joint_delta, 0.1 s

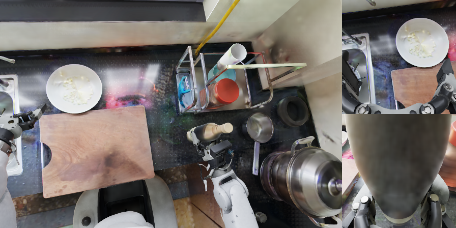R joints -138 -69 109 -121 -66 -17 -13, 307 -322 162, 97 21 -14, 21 -98 -3, 69. L joints 89 -85 -93 -128 78 -7 -63, 457 237 221, 82 -13 -56, -15 -99 1, 121. Camera 279 -41 847, 14 -24 -96, -16 -96 22

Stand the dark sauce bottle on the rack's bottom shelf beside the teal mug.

R509496529528522507498459
